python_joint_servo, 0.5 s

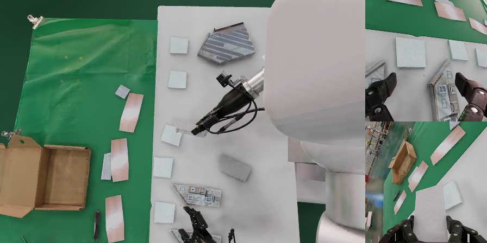R joints -11 33 -119 111 142 3 25, 236 -31 126, 65 52 -55, -24 -55 -80, 62. L joints 16 -59 92 -88 -146 25 -13, 260 302 71, 56 -42 -71, -10 -89 44, 94. Camera 279 105 990, 2 -18 -98, -100 -9 0
right.servo_j([-0.197, 0.569, -2.074, 1.935, 2.475, 0.050, 0.435])
right.gripper.move(0.062)
left.servo_j([0.275, -1.031, 1.601, -1.534, -2.544, 0.432, -0.228])
left.gripper.move(0.094)

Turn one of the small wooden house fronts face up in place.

right.servo_j([-0.312, 0.412, -1.940, 1.837, 2.667, -0.357, 0.599])
right.gripper.move(0.047)
left.servo_j([-0.297, -1.173, 2.021, -1.353, -2.525, 0.912, -0.800])
left.gripper.move(0.095)
